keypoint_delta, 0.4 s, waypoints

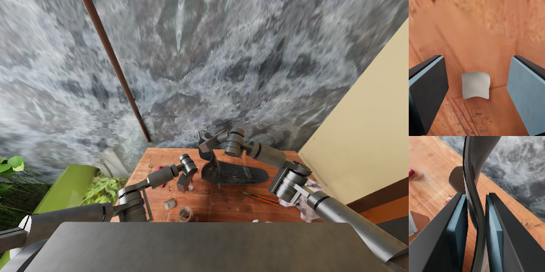R 12 476 483, -39 74 55, 76 -7 64, 13. L -107 734 357, -3 100 1, 35 0 94, 49. Base. Camera 759, 0 65 76, 100 0 0

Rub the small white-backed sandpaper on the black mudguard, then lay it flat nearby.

R500500500509499508490501492 L504508497499499497501501506 B500500501
